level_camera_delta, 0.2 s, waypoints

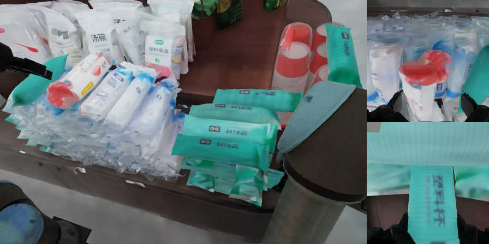R 198 931 437, -40 90 15, 36 0 93, 67. L -506 428 591, 15 87 47, -95 -2 33, 88. Camera 965, -13 77 63, 99 17 0

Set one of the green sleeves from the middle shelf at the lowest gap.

R494500502500500500514
